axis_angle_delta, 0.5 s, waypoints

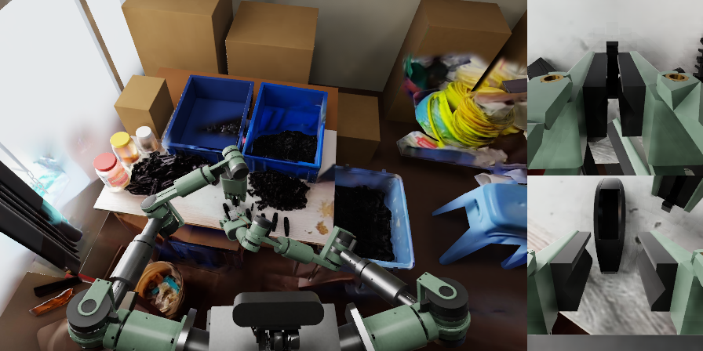R 470 140 23, 66 26 -70, 37 -93 0, 30. L 533 117 35, 0 0 -100, -19 -98 0, 6. Camera -117 36 1188, 56 -3 -83, -2 -100 1

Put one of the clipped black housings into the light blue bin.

right position: 0.1 0.1 -0.1; rotation: -0.48 0.41 -0.78 0.4; gripper: 3.1
left position: 0.0 0.0 0.7; rotation: -0.07 -0.14 0.99 0.3; gripper: 0.1
